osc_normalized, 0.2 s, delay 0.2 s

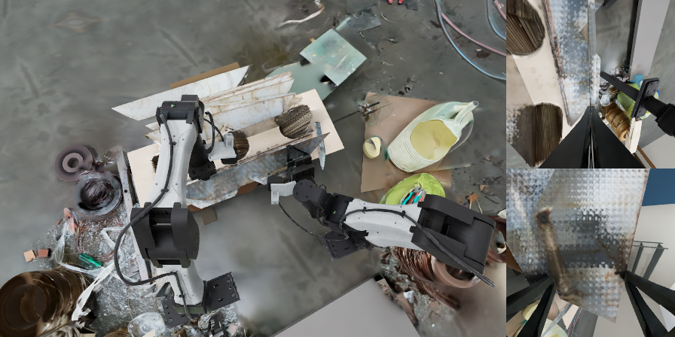R 273 -134 72, 91 0 -42, 42 -1 91, 95. L 304 113 118, -32 1 -95, -95 -1 32, 2. Camera 81 58 892, 25 -9 -96, -36 -93 0

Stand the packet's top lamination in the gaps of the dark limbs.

[-0.001, -0.005, -0.004, 0.000, 0.000, 0.000, -0.42, -0.002, 0.004, -0.001, 0.000, 0.000, 0.000, 1.00]
